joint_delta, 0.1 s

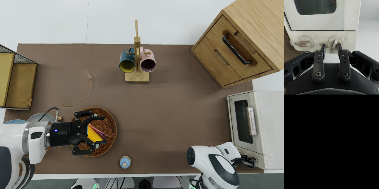R joints 29 -16 -6 -161 -54 84 64, 262 -516 140, -14 -95 -27, -9 -26 96, 32. L joints -21 -23 12 -138 -66 111 84, 431 145 303, 5 -90 -42, -89 -23 38, 87. Camera 486 14 758, 16 -1 -99, -1 -100 1

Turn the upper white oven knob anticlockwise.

R500504501506499492500499 L500500500500500500500499
